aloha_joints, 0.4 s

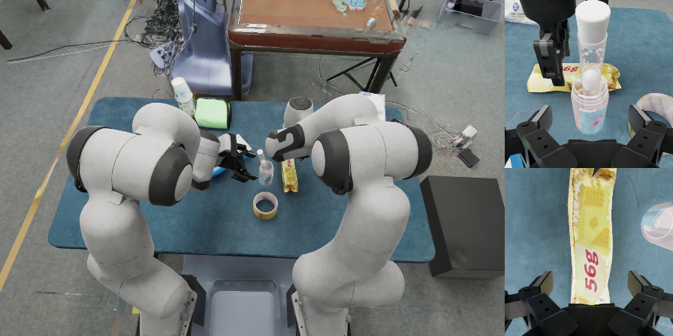R joints -3 17 12 -135 -8 152 146, 504 -168 60, 0 0 -100, -7 100 0, 85. L joints -29 12 11 -141 -92 130 101, 435 -30 118, 7 -81 -59, -100 -8 0, 85. Camera -147 -22 1107, 50 0 -86, 1 -100 1
[-0.506, 0.208, 0.199, -2.469, -1.610, 2.265, 1.763, 1.00, -0.060, 0.304, 0.207, -2.362, -0.139, 2.656, 2.548, 1.00]

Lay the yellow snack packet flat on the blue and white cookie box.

[-0.506, 0.200, 0.200, -2.477, -1.609, 2.264, 1.763, 1.00, -0.039, 0.394, 0.179, -2.342, -0.169, 2.723, 2.569, 1.00]
